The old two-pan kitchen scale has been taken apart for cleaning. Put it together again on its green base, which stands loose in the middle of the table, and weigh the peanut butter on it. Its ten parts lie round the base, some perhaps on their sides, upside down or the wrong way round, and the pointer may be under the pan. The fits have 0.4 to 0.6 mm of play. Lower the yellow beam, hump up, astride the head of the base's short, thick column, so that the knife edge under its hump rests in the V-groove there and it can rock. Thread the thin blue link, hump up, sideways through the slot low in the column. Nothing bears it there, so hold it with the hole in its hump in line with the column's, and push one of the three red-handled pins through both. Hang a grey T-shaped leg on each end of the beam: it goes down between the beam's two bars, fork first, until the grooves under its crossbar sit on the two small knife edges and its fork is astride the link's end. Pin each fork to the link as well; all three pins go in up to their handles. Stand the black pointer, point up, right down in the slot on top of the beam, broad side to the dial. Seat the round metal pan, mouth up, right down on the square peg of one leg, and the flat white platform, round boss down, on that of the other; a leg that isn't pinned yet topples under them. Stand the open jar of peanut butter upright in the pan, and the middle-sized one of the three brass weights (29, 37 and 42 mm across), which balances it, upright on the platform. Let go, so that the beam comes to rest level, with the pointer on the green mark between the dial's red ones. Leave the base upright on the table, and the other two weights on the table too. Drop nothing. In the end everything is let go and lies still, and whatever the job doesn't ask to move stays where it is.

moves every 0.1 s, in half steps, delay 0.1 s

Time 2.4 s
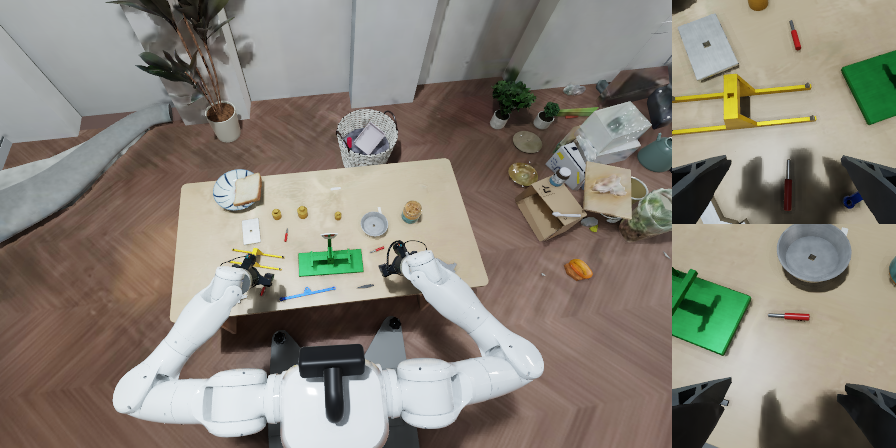C564 R554791357481589542592501540079e616734270 L436791348512589545597500474079e386735252

R508502492494498496500e509466514 L500502496492502504500
R506498500 Le494482510
Le494486502
hold
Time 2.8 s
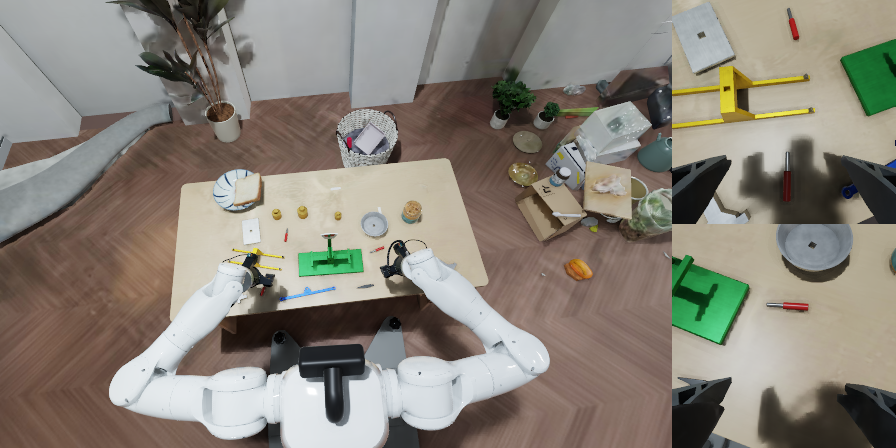C564 R555791356483591539591500541079e617729272 L436791347511591541596500473079e385732255

hold
hold
L514510493502516498465
L527520485502532496465
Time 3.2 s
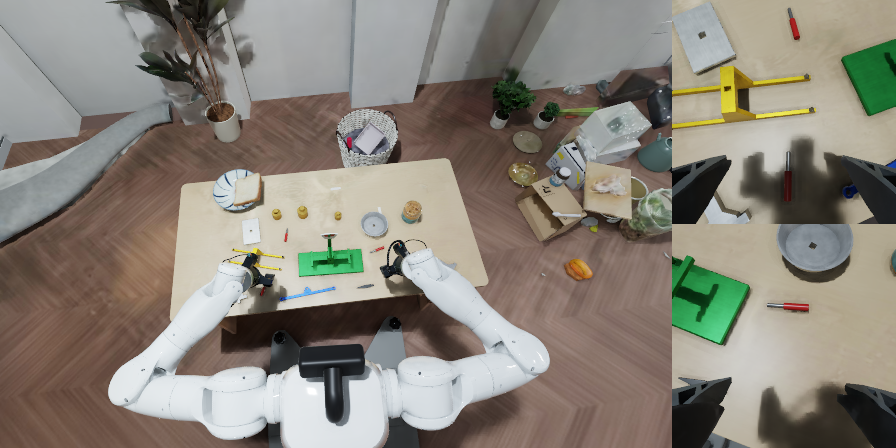C564 R555791356483591539591500541079e617729272 L436791347512590541596500471072e384731255

L529526477500536498479
L527528479500534500500
L531528481500534498500e492470510
L531526483500536498500e491472514
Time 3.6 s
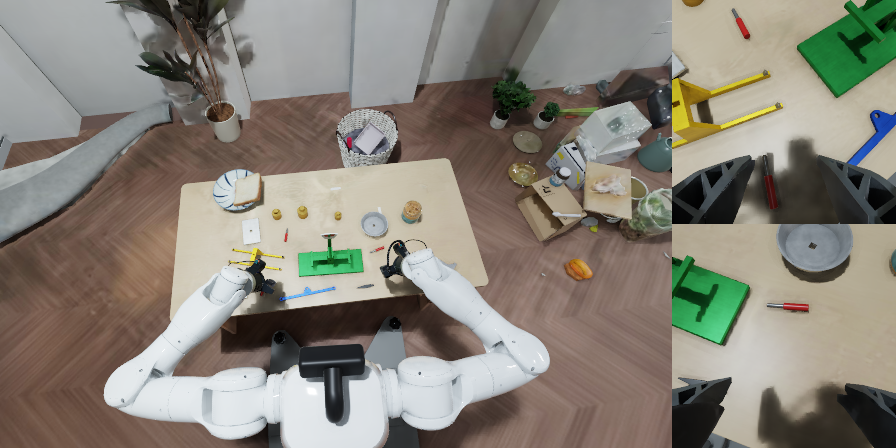C564 R555791356483591539591500541079e617729272 L443796344525589538585499447044e383729254

L525524483502536500500
L529524483502534498500
L529526481500534498500
L531524483502536498500
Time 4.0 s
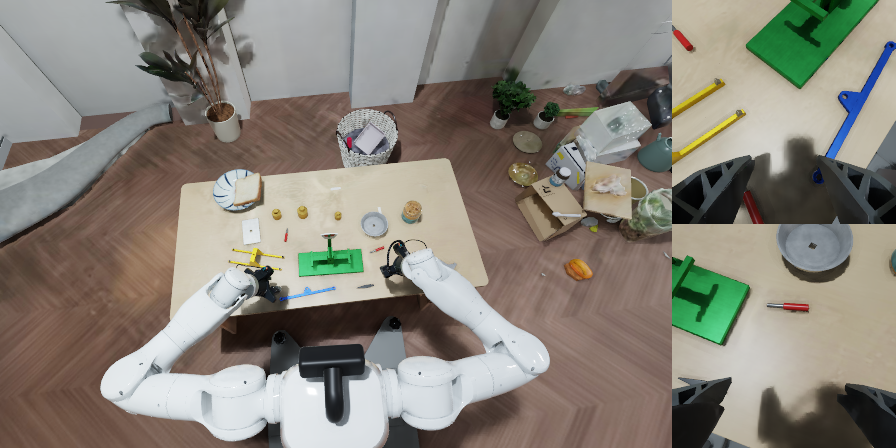C564 R555791356483591539591500541079e617729272 L449801340535589531568499427044e383726257

L533524485502536498500
L533524483500536498500
L531522485502532498500
L525518489502526498500
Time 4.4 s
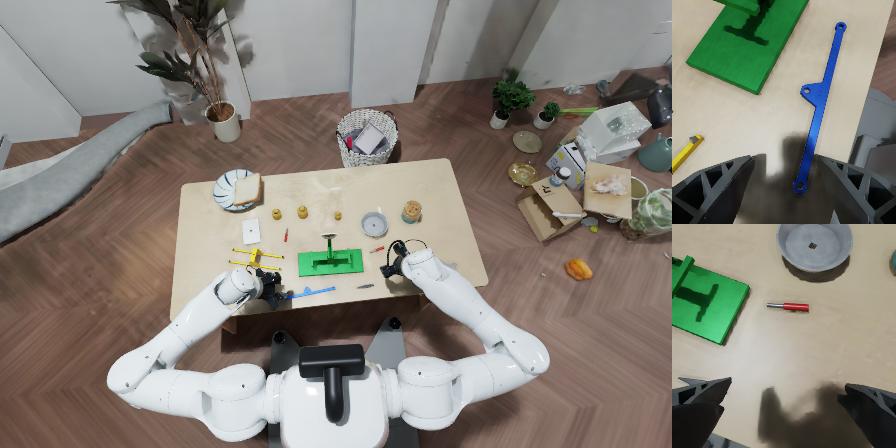C564 R555791356483591539591500541079e617729272 L456806337543588522546499411044e384728260

L521514489500522498500
L510508496500512498500
L508508496500510498500
L510508494502512500500
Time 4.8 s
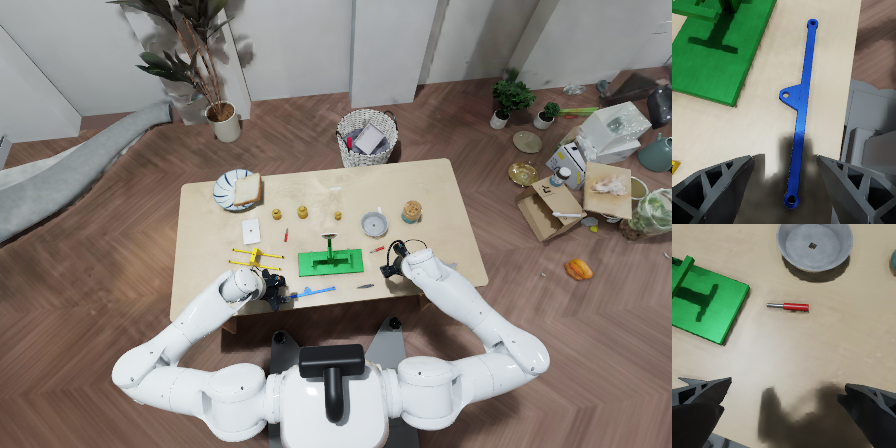C564 R555791356483591539591500541079e617729272 L459808335547587516534499406044e385730262

L512508495502514500500
L514508495500514498500
L512508495500512498500
L510508496500510500500
